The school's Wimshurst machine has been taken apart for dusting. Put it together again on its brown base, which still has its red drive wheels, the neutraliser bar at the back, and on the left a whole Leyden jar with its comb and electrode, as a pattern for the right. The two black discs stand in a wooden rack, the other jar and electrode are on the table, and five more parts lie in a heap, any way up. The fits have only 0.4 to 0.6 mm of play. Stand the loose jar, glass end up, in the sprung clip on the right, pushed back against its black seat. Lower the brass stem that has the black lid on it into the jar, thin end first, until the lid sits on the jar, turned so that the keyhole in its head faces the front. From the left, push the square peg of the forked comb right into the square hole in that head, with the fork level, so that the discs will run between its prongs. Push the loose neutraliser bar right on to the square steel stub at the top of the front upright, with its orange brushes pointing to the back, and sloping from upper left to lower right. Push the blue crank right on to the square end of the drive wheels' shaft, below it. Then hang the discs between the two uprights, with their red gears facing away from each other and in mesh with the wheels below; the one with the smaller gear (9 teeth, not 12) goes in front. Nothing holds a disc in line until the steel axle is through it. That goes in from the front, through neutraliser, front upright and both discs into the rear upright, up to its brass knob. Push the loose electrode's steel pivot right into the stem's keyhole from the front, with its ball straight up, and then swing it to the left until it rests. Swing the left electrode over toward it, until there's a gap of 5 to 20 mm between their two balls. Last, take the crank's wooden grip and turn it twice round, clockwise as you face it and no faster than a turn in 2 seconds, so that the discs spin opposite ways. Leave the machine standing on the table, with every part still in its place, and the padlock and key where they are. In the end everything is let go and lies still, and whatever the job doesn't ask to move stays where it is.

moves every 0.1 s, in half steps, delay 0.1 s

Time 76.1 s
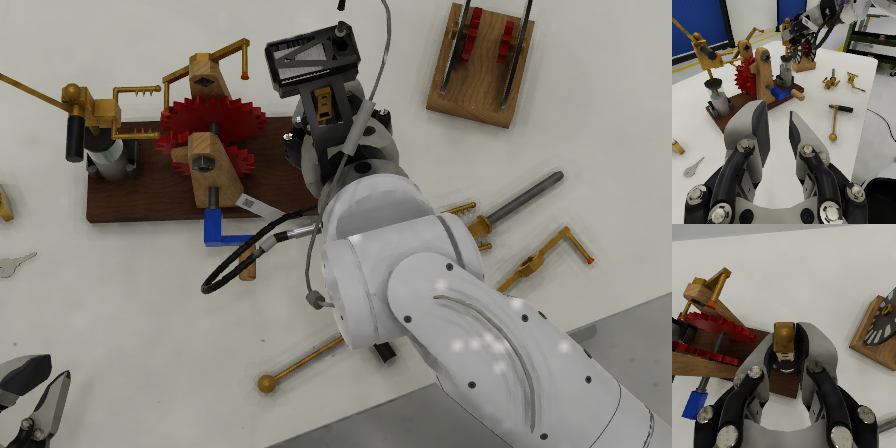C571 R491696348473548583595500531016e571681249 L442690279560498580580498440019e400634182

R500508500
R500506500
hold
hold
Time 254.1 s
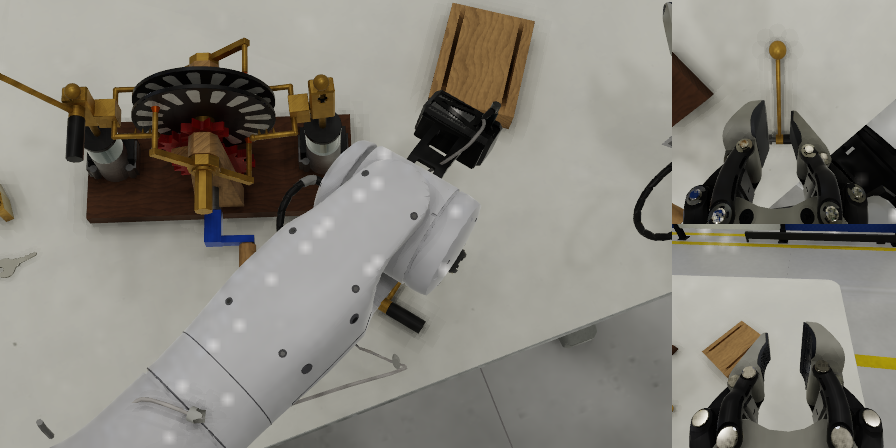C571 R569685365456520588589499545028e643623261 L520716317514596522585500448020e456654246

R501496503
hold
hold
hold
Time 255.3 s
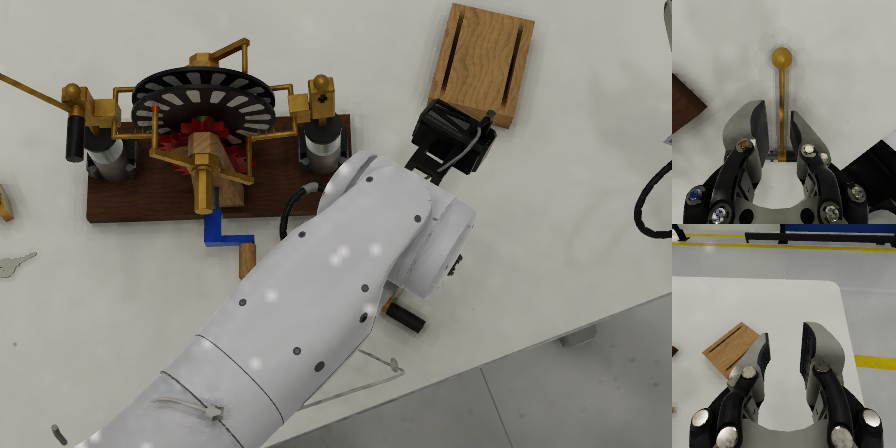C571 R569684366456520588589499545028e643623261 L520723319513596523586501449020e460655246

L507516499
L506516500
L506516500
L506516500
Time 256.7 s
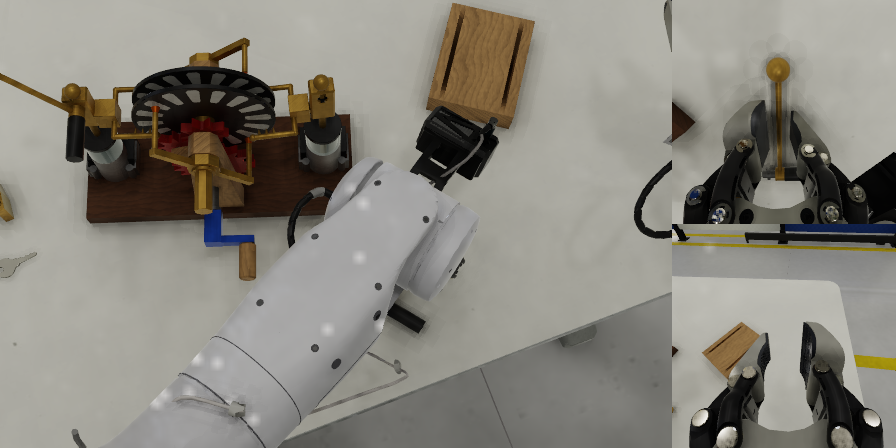C571 R569684366456520588589499545028e643623261 L521728319513597523586500448015e463655246

L498500499500500500491
hold
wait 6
R487502484490500509500 L500478500
R476502468482498516500 L500456500
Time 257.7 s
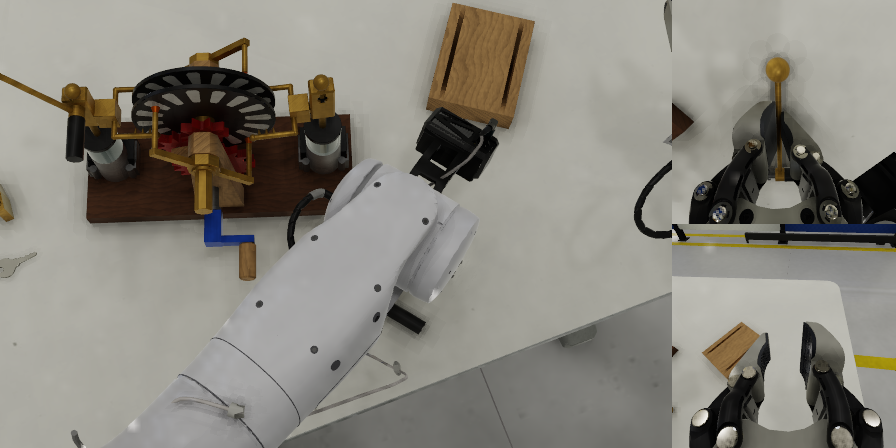C571 R569684366456520588589499545028e643623261 L521728319513597523586500448004e463656246

R464500457478496521500 L502434510508504490496
R463500454477496523500 L502424512514508482496
R471500466485496515500 L494448508510504487496
R472502464482496516500 L494452510511506483496
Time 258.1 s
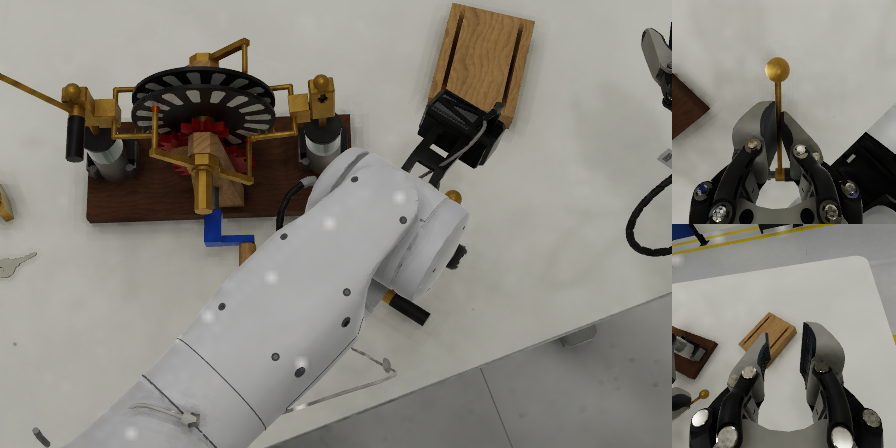C571 R563684357451526583587520545028e645622258 L521716319520594526584497446004e455655245

R463504454477496523500 L500442511517510475496
R457502447474496526500 L494438510519510471496
R456504445472496525500 L493442506517512470496
R458502446474494526500 L494440508517510470496
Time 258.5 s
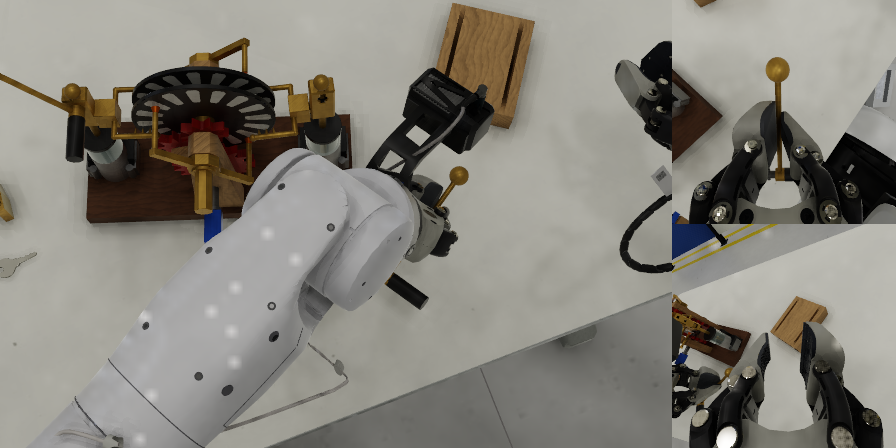C571 R555684348445531577581542541028e646621256 L521705320540585534578489438004e445656241

R456502445474494526500 L494438508518510473496
R458504446473496523500 L494438508518510473496
R456504445474496526500 L494438508517510470496
R458504446474494526500 L494440508517510470496
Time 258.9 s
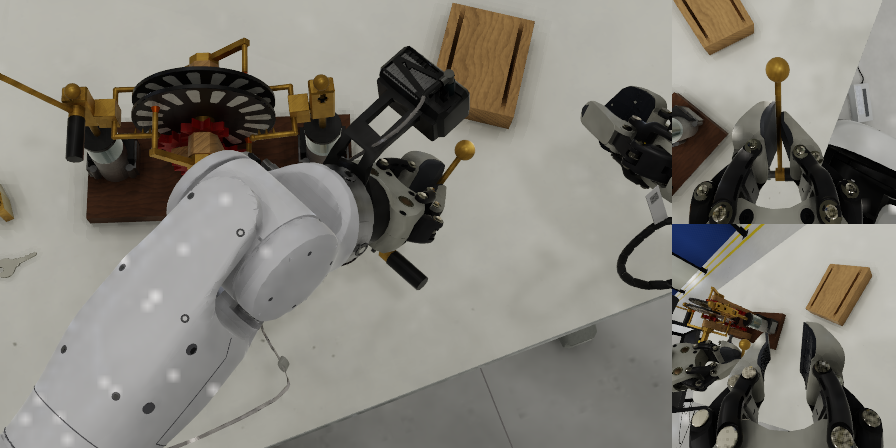C571 R546683337436534569570564533028e647621255 L520692321559570540569482430004e437657235

R458506446473494523500 L494440508519510471496
R458506446472496525500 L494438508519510471496
R457506443472494525500 L494440508516510472496
R456508440472494525500 L494450508514508478496
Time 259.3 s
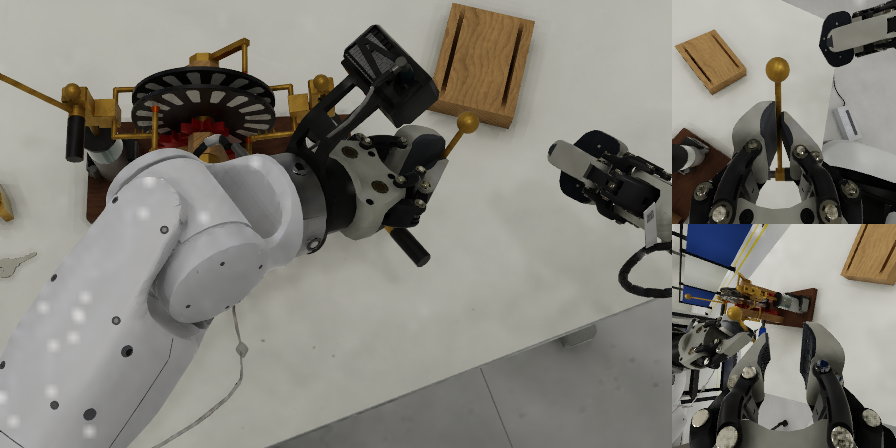C571 R539683328429533562557579522028e647621255 L519681322574552542559478422004e433658232

R455506442472494525500 L494462508510506480496
R456508440472494525500 L496480505505502489496
R457506443474494526500 L496496505
R473506461483496515500
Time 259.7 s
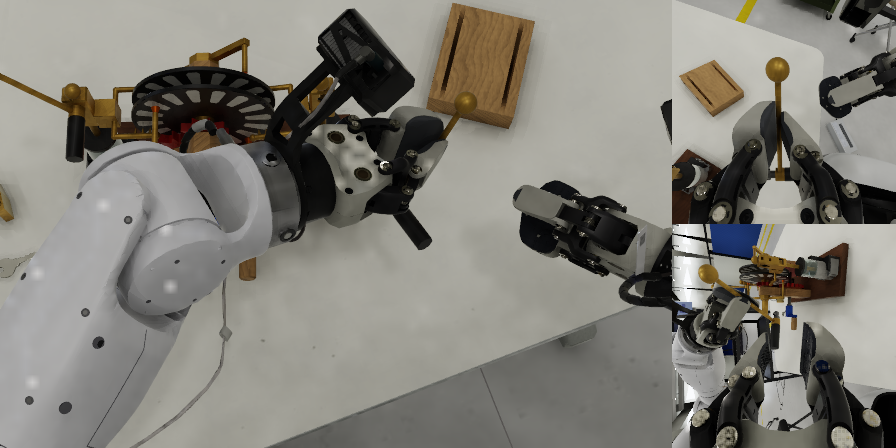C571 R530682317420529553537593505028e646622256 L518674323582539541552477418004e433658230

R474506468485496511500e497516503 L501496503
R469506465483496515500 L501496503
R468506463485496515500 L499496502
R478506474490496509500
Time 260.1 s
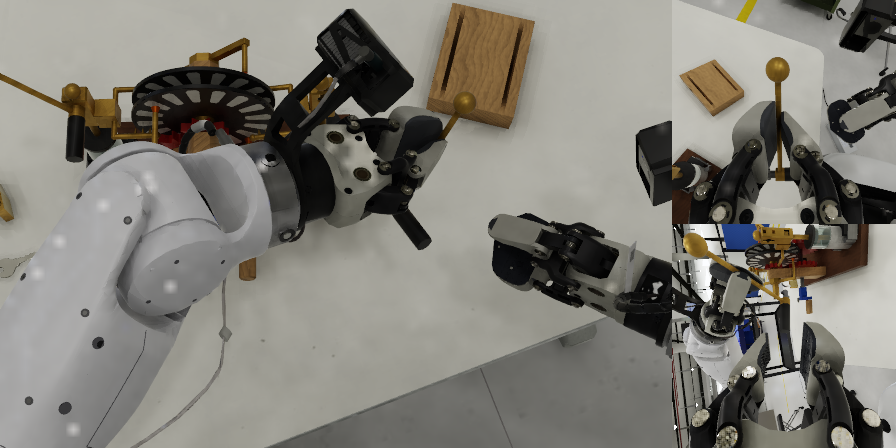C571 R525682311417526549528596497028e645625257 L517674323582539541552477418004e433659230

R481506488494498504500
R478506495495498502500
R479508498497498503500
R483506499
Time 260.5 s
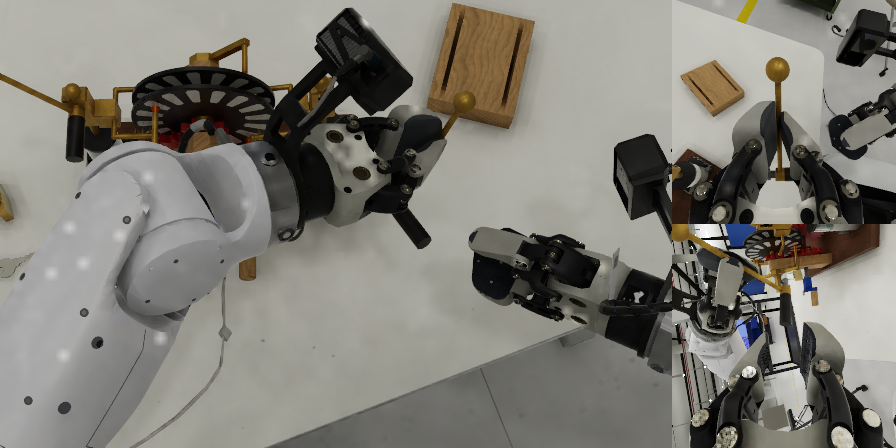C571 R521683309415525546524597492028e643627260 L517674323582539542552477418004e433659230

R483506499497500501500
R484506498497500503500
R484506498
R488506497
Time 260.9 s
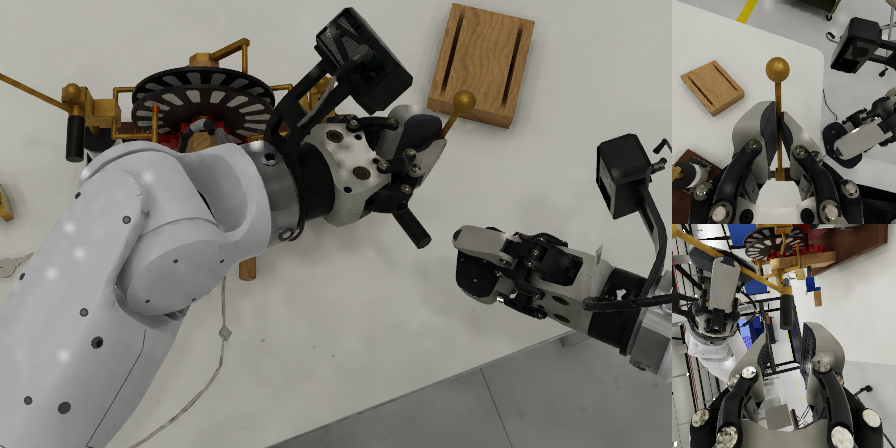C571 R518683309415524546522597491028e641629262 L517674323582539542552477418004e433658230

R493504497
R497502497
R499502497
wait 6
R484504508498498499500
R472506514
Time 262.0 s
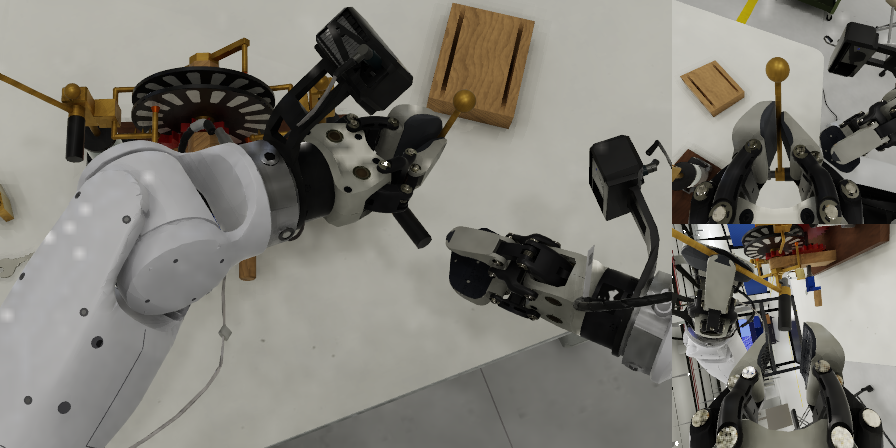C571 R516684309415524546522597490028e640630263 L517674323582539542552477418005e433658230

R477502514500500500500
R483502515
R483504515
R483502515
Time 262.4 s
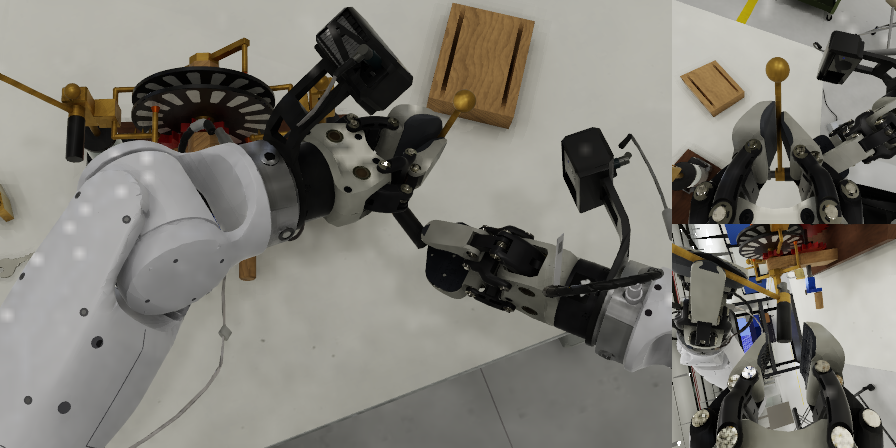C571 R512685311414525545522597489028e637632266 L517674323582539542552477418005e433658230

R488502512
R491502511
R489504511
R489502511
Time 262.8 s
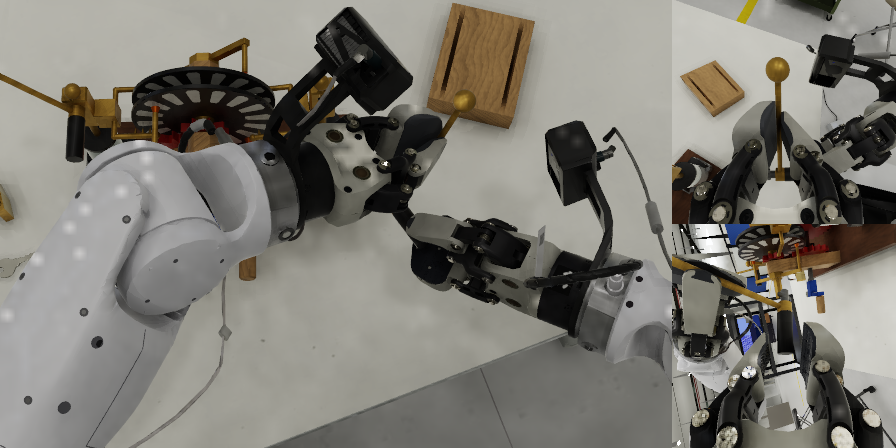C571 R509686313414525545522597489028e635634269 L517674323582539542552477418005e433658230

R489502511
R494500508
R500500506
R502500505
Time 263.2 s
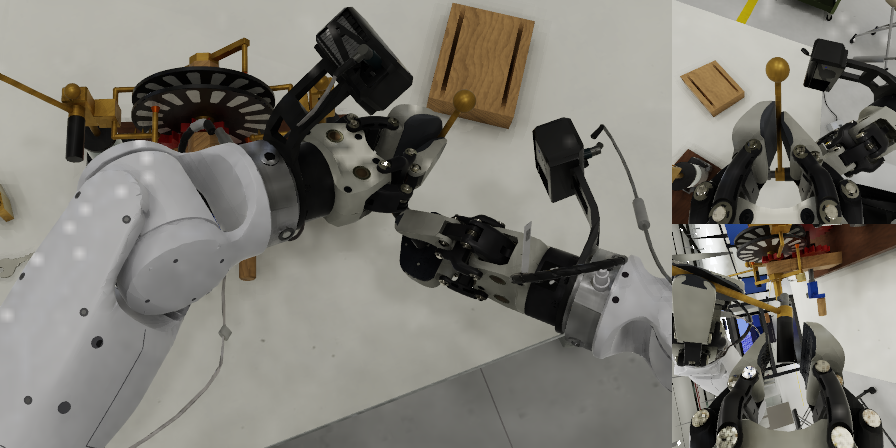C571 R507687314414525545522597489028e633635270 L517674323582539542552477418005e433658230

R502498505
R500498504
R500498504
hold
R501500503498500499472
R501500503498500499472
R500500500500500500484
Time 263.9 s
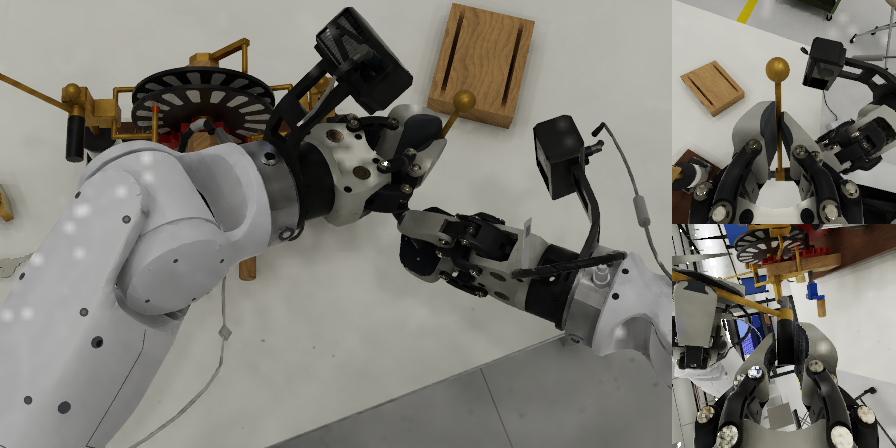C571 R507687314414525545523597488016e633635270 L517674323582539542552477418005e433658230

R500500500500500500486
R500500500500500500486
R500500500500500500486
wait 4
L501500498500500500514
L501500498500500500513
L500500500500500500510
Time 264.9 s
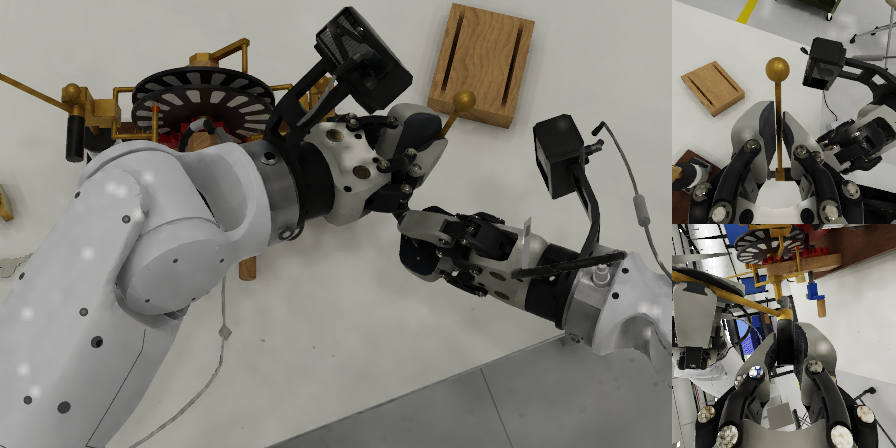C571 R507687314414525545523597489014e633635270 L517674323582538542552477418011e433658230

hold
hold
hold
L479492489
L457484478
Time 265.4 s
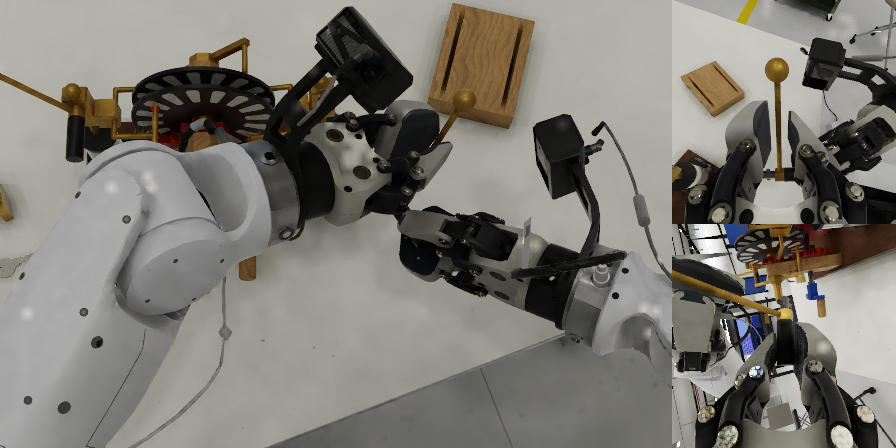C571 R507687314414525545523597489014e633635270 L517673322583538541552476418016e432658229

R494500504504504495490 L436492471504496500500
R488502508509508489490 L431504467509492499500
R481498503509508489490 L434512466507492499500
R479496504509508489490 L436516467508492497500
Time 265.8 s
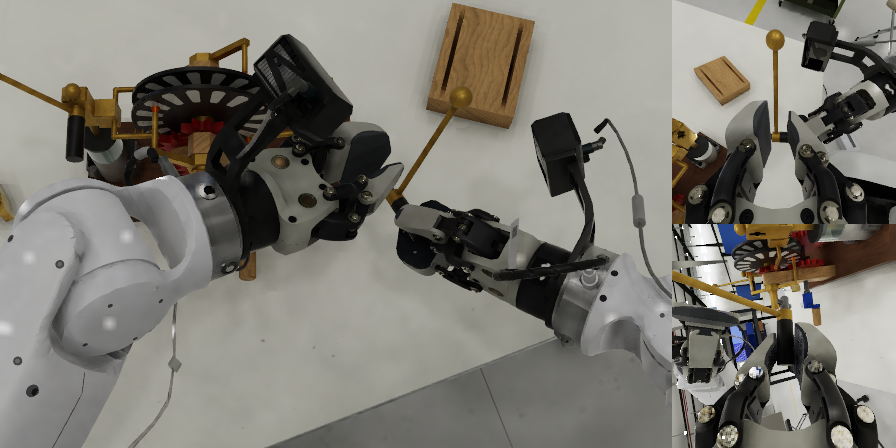C571 R507688316418528549527596491014e632635271 L508671317582536545554479418016e425658222

R476498505511510485490 L434518466510490498500
R474498504513510484490 L433524463510488498500
R472496504512508486490 L434522462510488498500
R474498506511510485490 L434524462510490498500
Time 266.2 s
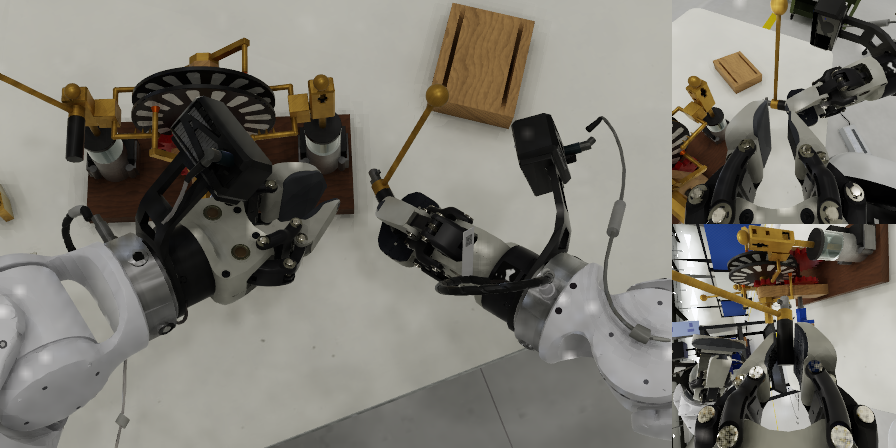C571 R503689319427533559538592496014e626638275 L494674310579529554559484421016e417659207

R475498507512510486490 L436522462510490498500
R474498506512510486490 L436522462510490498500
R477500508511510483490 L436522460510490498500
R475498507511510483490 L436524462507490499500
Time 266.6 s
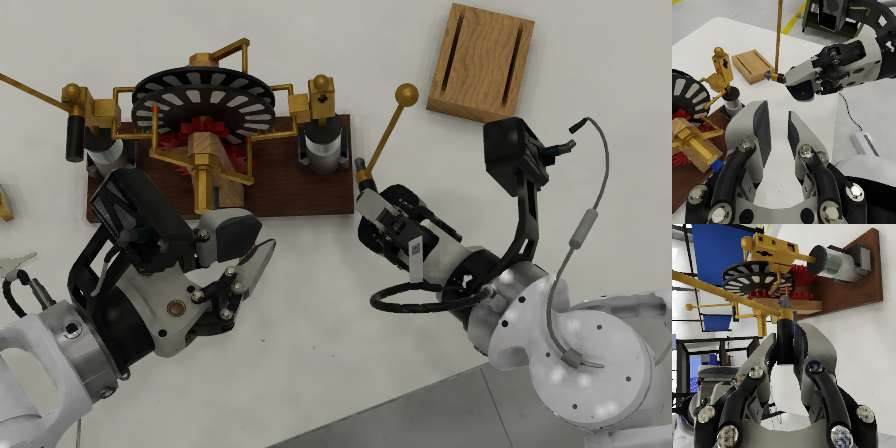C571 R499689321436536569549587500014e618642280 L482678302576521561564488424016e413657194

R476498510513510484490e454528511 L436524462507490499500
R475500509512510486490e453530509 L436522462510490498500
R477504508511512485490 L438522461510490498500
R476504510511510483490 L436526462507488499500
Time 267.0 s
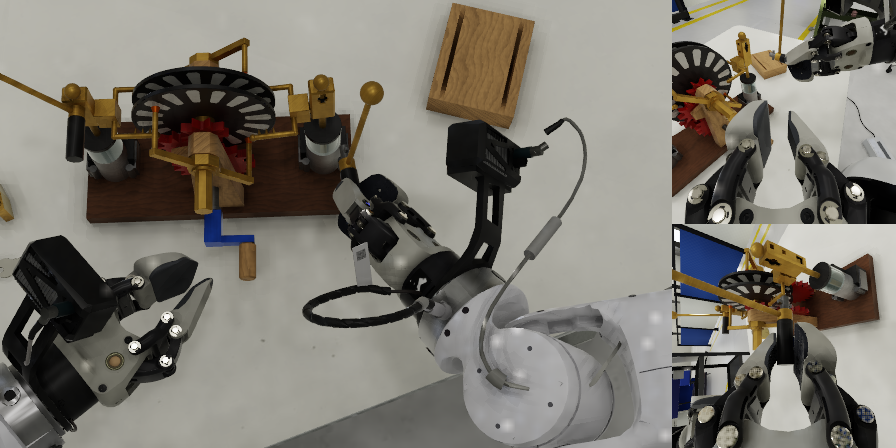C571 R495690325447536577560580504014e608646282 L469681295572513568569492428016e410653184

R475502513511510483490 L433526463507488499500
R477502514511512485490 L433526463508490497500e499488461
R481500520508506492490 L437524465508490497500e501490466
R490502524504502495490 L444522468507490499500
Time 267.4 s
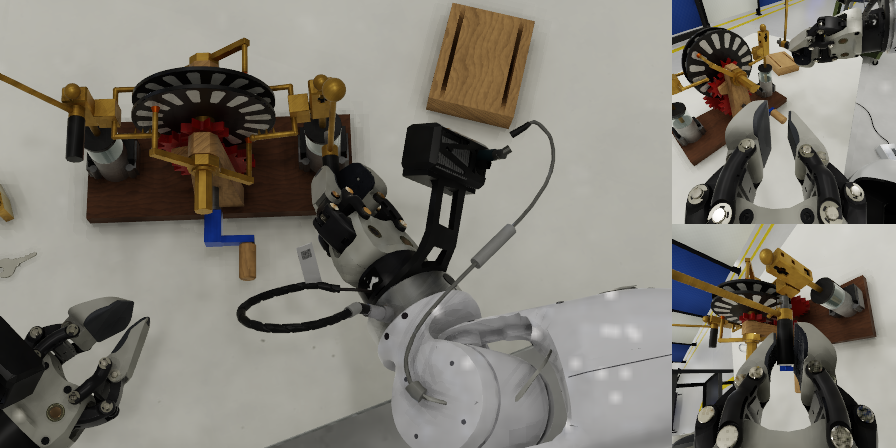C571 R491690328458535584569573505014e598649284 L457684288567506574574495433016e408650176

R497500527 L451520471506492500500
R493498521 L460516477504494500500
R496496514 L474512485
R498496506e497508497 L479508489502496501500
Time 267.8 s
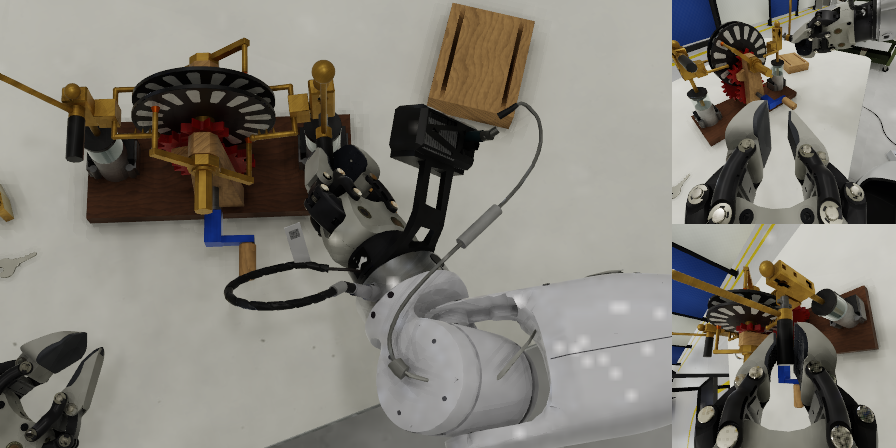C571 R490691332459535584570571505014e596649285 L449687283564501577577497437016e408648172

Re498510495 L479506489
L480510490502496501500
L482506490
L484506491503498499500
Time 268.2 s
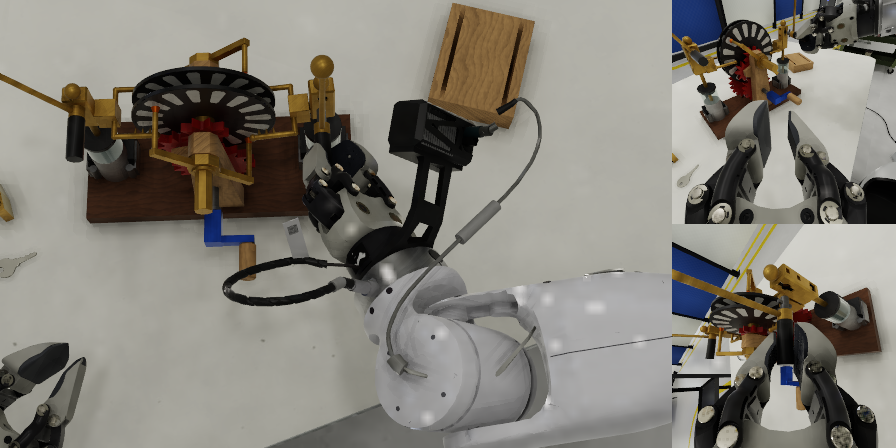C571 R490690333459534585570572505014e596650285 L446688281562500579579498438016e408647171

L484506491
L486508492
L490504494500498500500
L493502497
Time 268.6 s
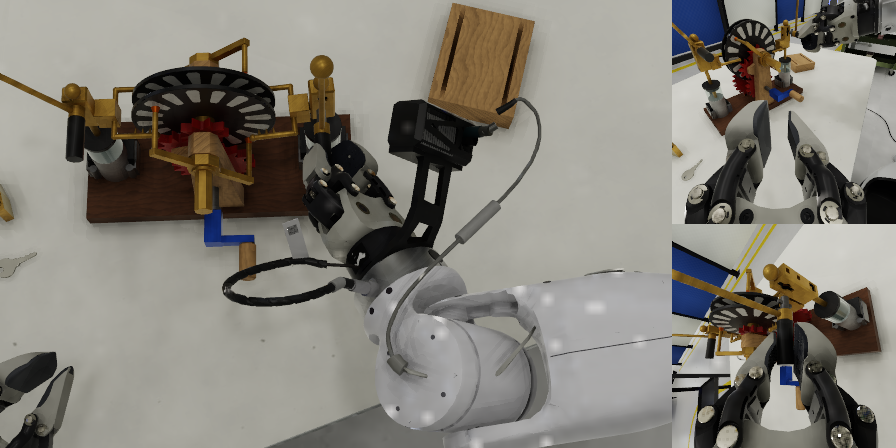C571 R490690333459534585570571505014e596650285 L443689280561498579579498439016e408647171

hold
hold
hold
R503500503501496498490
R506500507502488496490
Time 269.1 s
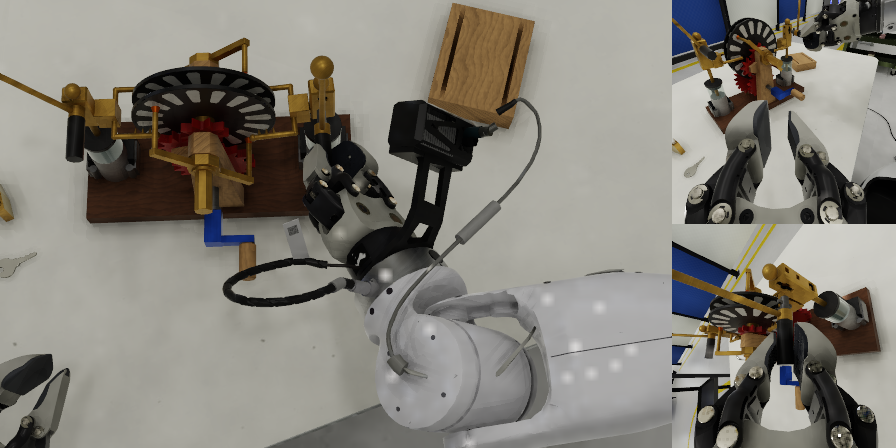C571 R490691333458534584570571506014e597650285 L442689279560498580580499440016e408647170

R508496508502488496490
R508494508501490498490
R500494504500492500490
R500496506
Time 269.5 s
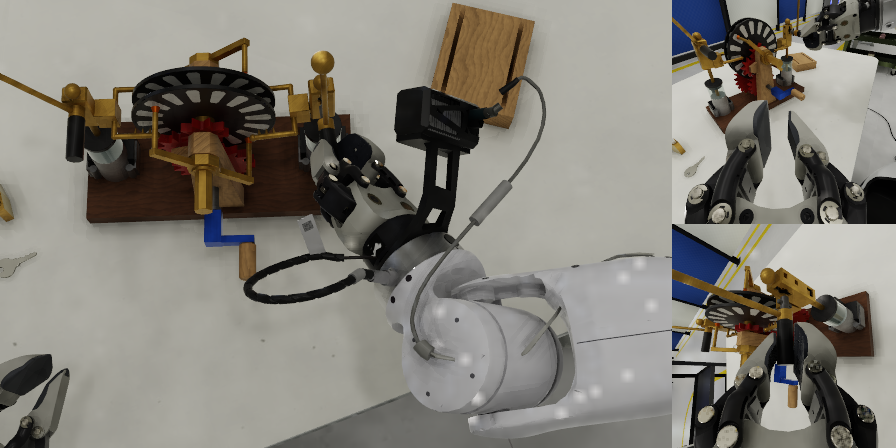C571 R491691334453535581571569511014e601646285 L442689279560498580580498440016e408647170

R497496503
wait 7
R497500501
R498500504
hold
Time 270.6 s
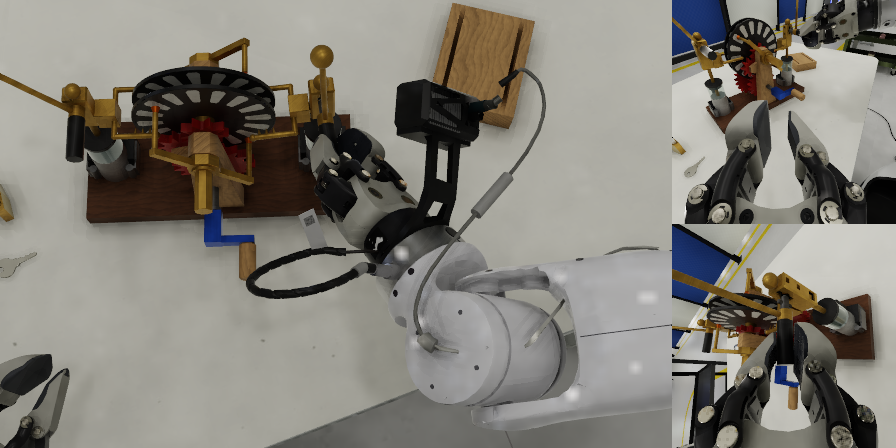C571 R491690335452535580571570512014e601645286 L442689279560498580580499440016e408647170

R498500504
hold
R498498504
R500498504
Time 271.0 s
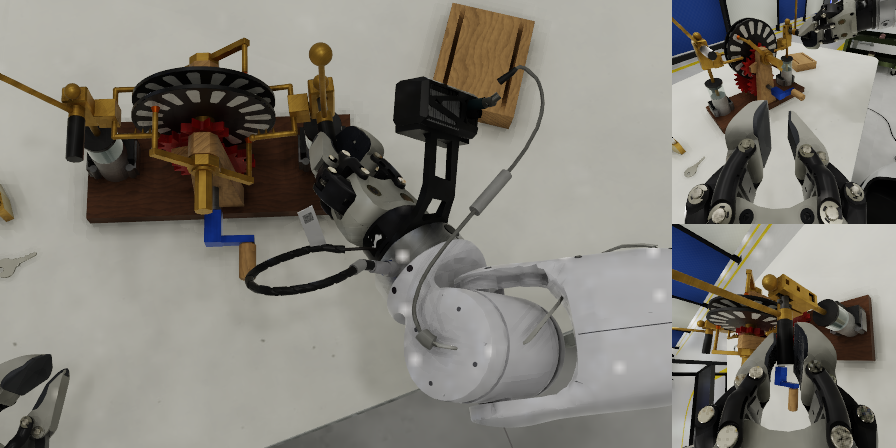C571 R491691335452535580571570512014e601645286 L442689279560498580580499440016e408647170

R500500504
hold
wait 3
R502498501
hold
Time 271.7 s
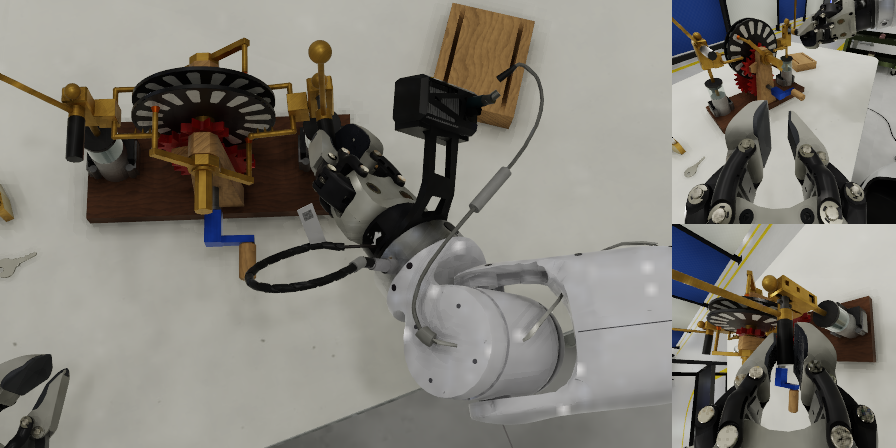C571 R490690336452535580571570512014e601645286 L442689279560498580580499440016e408647170

hold
hold
hold
R499498502
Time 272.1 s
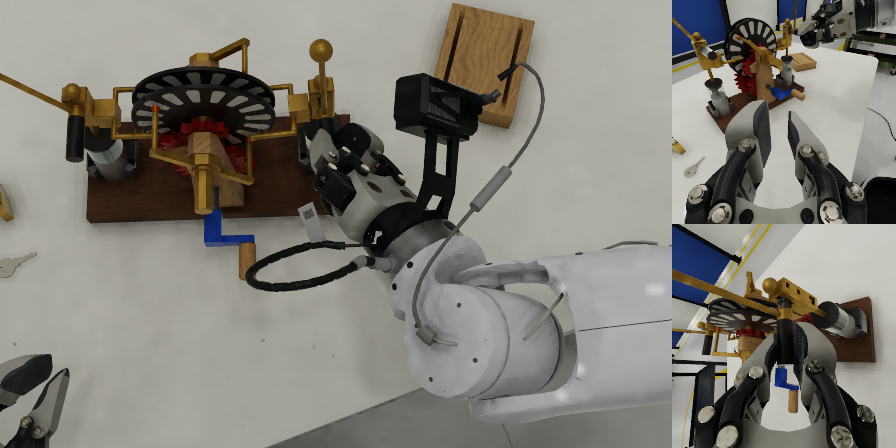C571 R491690336452535580571570512014e601645286 L442689279560498580580499440016e408647170

hold
R498500504
R500500504
R498500504
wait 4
R499500502
R498500504
R498500504
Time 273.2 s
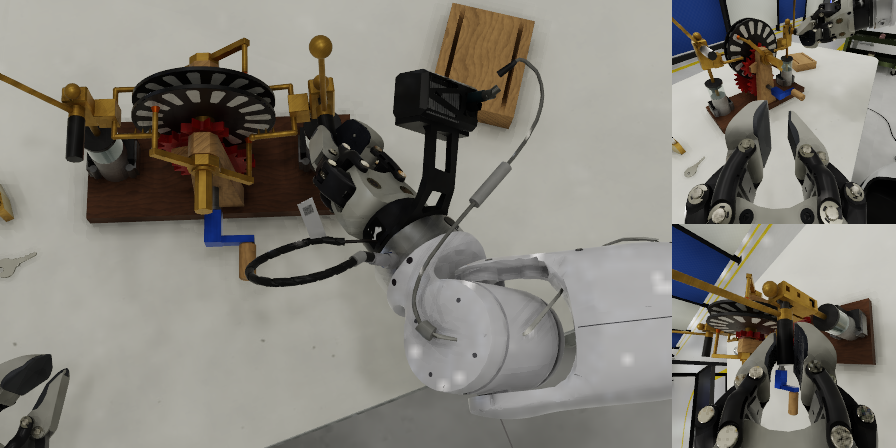C571 R491690337452535580571570512014e601645286 L442689279560498580580499440016e408647170

R498500504
R498500506
R500498506
R500498504
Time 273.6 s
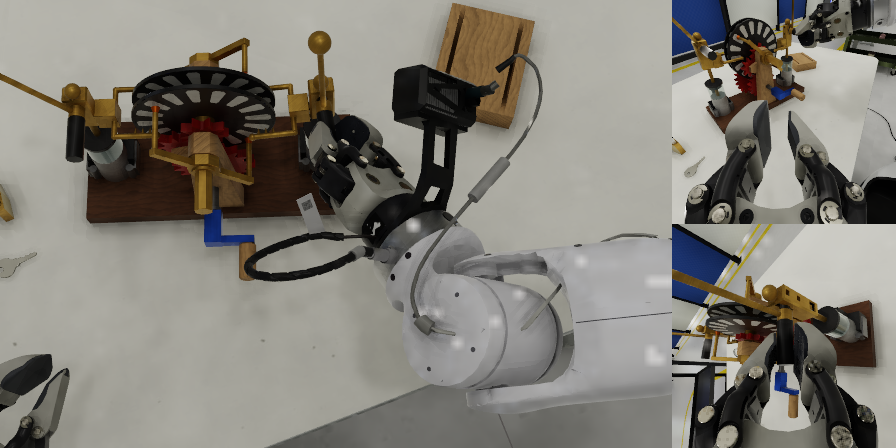C571 R490690338452535580571570512014e600645286 L442689279560498580580499440016e408647170

R500500504
R500500504
R500500504
hold
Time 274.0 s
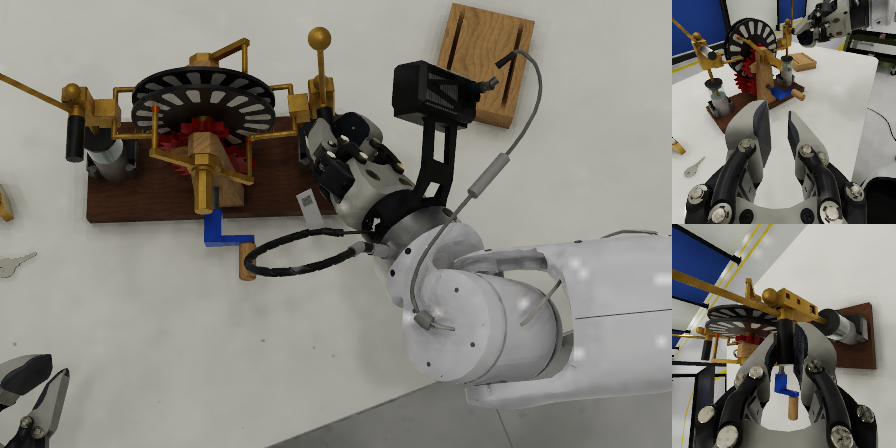C571 R490690339452535580571570512014e600645286 L442689279560498580580499440016e408647170

hold
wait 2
R500500500501504492490
R500500500502504484490
R496500498504504474490
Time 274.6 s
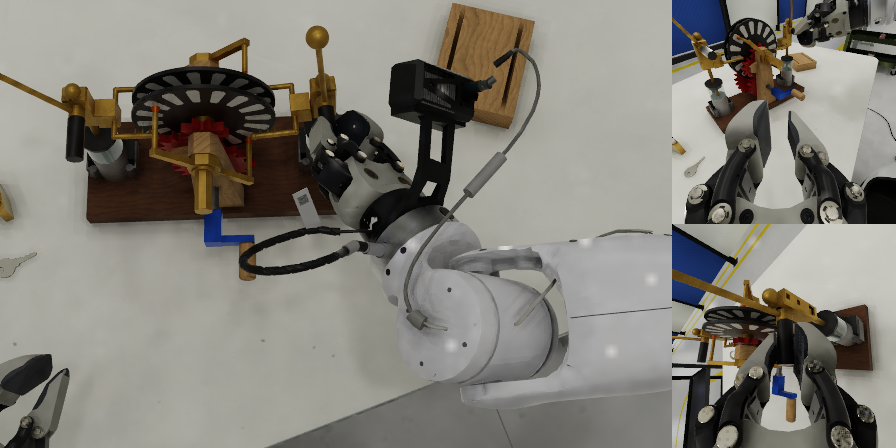C571 R491691339455537581574566511014e599645287 L442689279560498580580499440016e408647170

R499500502505506467490
R496500498503506467490
R497500501504508465490
R497500501502508464490
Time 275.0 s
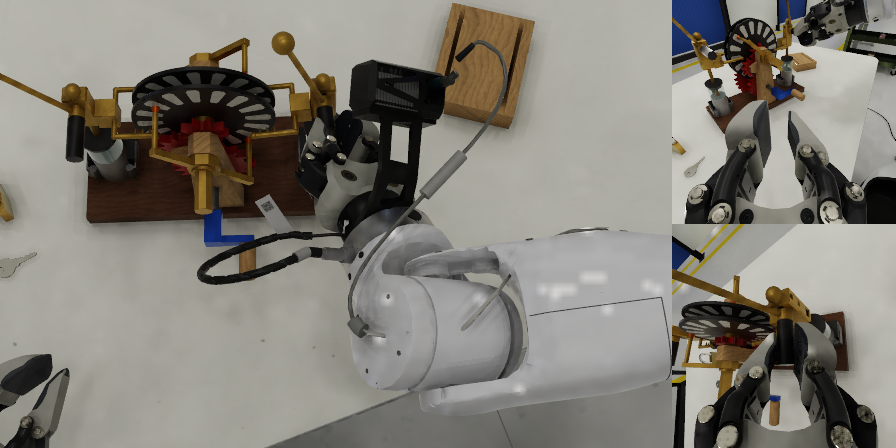C571 R491692339468543584588546509014e591643289 L442689279560498580580499440016e408647170

R498500499501506466490e438448524
R497500501504506465490e426414532
R499500502505504463490
R499498502503502462490
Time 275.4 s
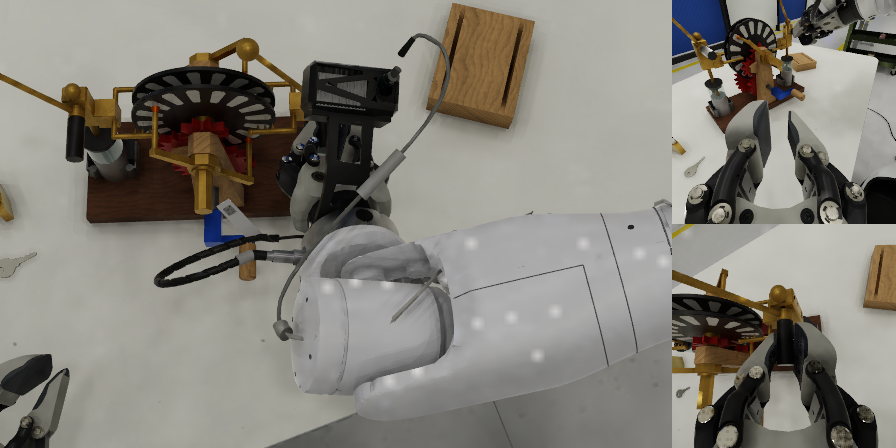C571 R491693339483548586596526504014e580636292 L442689279560498580580499440016e408647170

R501498503503502462490e411406500
R501498503504500460490e405404489
R503496503504500460490
R503496503504500465490
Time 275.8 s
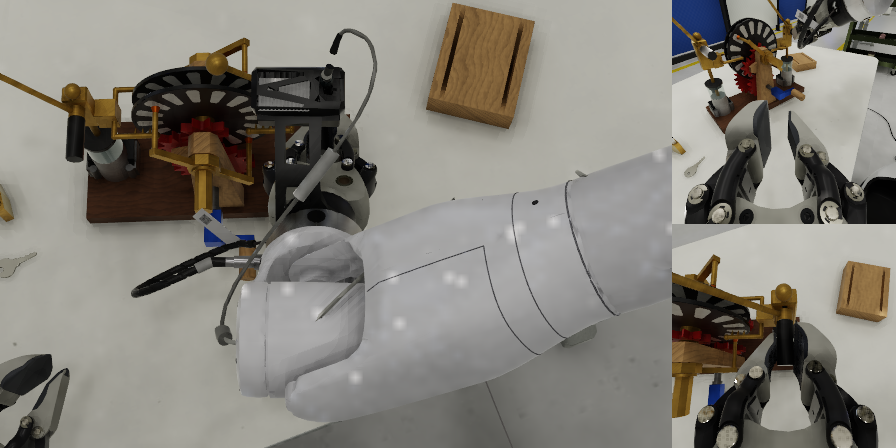C571 R492694339500551586600496502014e560616292 L442689279560498580580499440016e408647170

R503496503502498468490
R503496503502498475490e431446458
R503496503503500482490e444462462
R502496505502500490490
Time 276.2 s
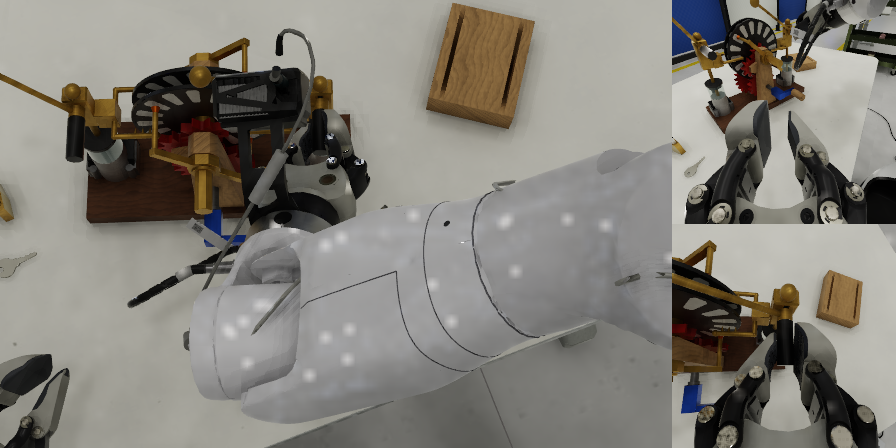C571 R493694339510550586597477502014e546605285 L442689279560498580580499440016e408647170

R502496505
R505498504
R505498504
R505498504
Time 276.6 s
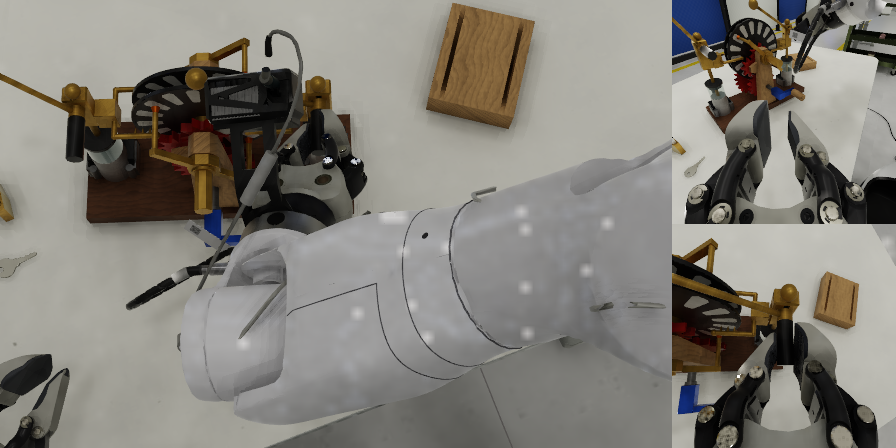C571 R493694339511549586597475503014e543603283 L442689279560498580580499440016e408647170

R503498503
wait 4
R500500500500500500514
R500500500500500500511
R499502497500500500509e488490488
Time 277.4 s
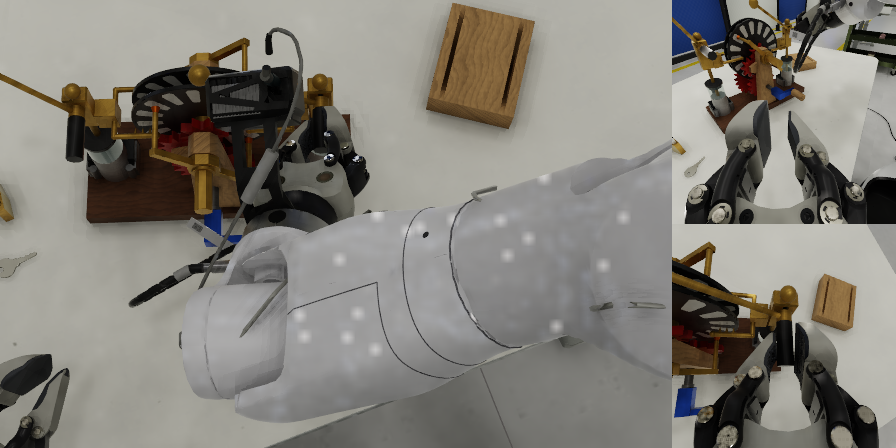C571 R494694340511548587597474502020e543603283 L442689279560498580580499440016e408647170

R499504497e487490490
R496500498
hold
R499502497
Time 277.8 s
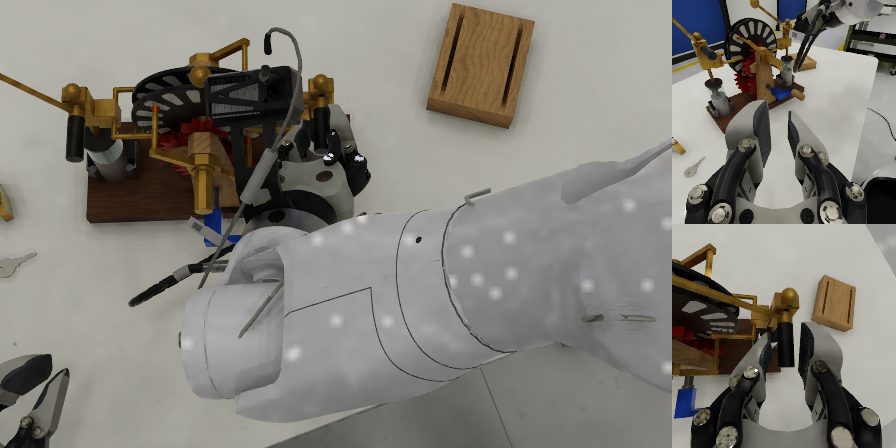C571 R494694340511548587596474502025e541602282 L442689279560498580580499440016e408647170

hold
hold
hold
hold
hold
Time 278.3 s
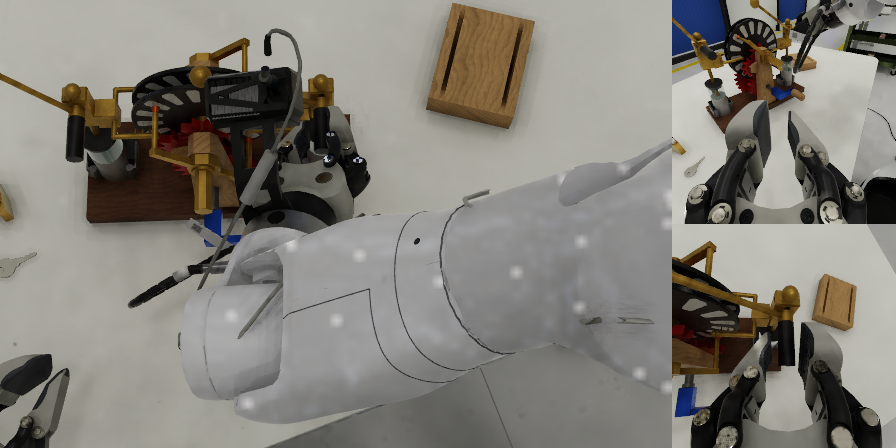C571 R493694339511549587596474502025e541602281 L442689279560498580580499440016e408647170

R495482485511498500500 L500500515499490493510
R491462470522494500500 L501500529497480486510
R490454452525486502500 L507498535493476480506
R498452447526484504500e470456462 L506498542492476477500
R502470464514490502500e475466466 L508496527495484485500
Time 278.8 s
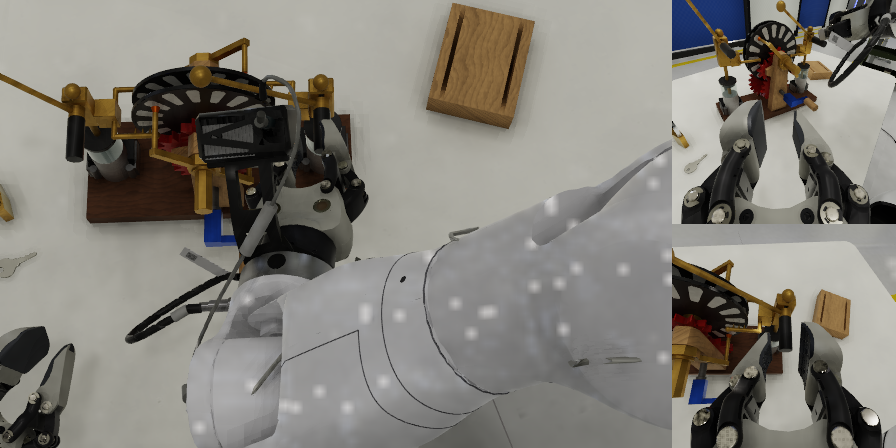C571 R492686333506535593597476503025e538598278 L442689286547496588587488453026e410650170

R518490477496486505500 L507496529495482485500
R541506480479480513500 L502496542493474480500
R555514477474478515500 L509496547493472475500
R554514479476478516500 L509496547494472474500
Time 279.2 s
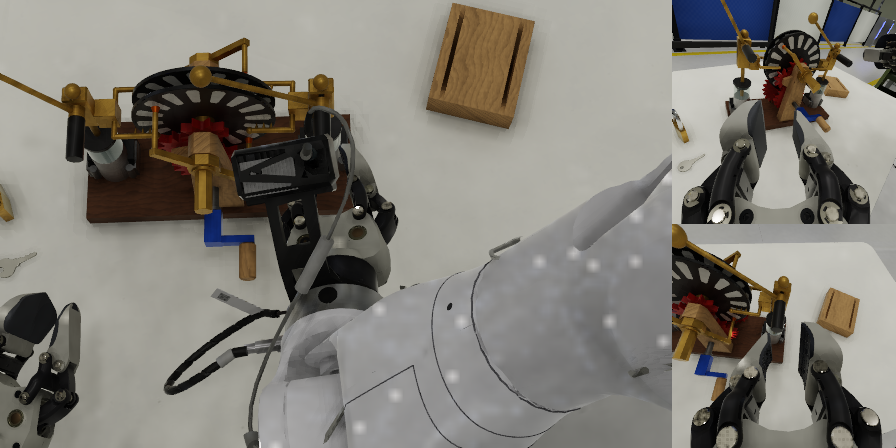C571 R495685328493538592597482514025e541590277 L443689292534496594591477466026e413655170

R554516479481474514500 L509494547494472474500
R555514482485472515500 L508490549495472476500
R551516482492472514500 L508488553495472476500
R547514487498470514500 L507490555495470476500
